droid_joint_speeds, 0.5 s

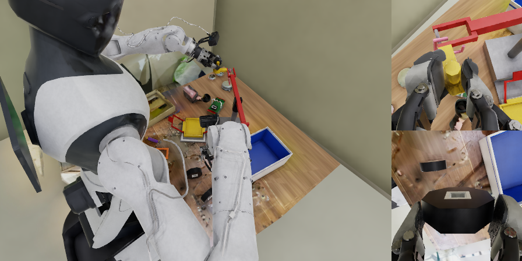R joints 33 0 -29 -140 -5 -11 67, 272 -224 257, 16 33 -93, 89 -46 -1, 79. L joints 33 -47 -41 -85 30 -21 -33, 593 133 299, 58 -66 -47, -76 -65 -4, 17. Camera -6 -477 919, 35 47 -81, 80 -60 0

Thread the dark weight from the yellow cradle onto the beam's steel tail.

[0.08, 0.19, 0.10, 0.25, 0.09, -0.11, 0.17, 0.68, -0.04, -0.15, 0.01, 0.25, -0.03, -0.05, 0.04, 0.91]
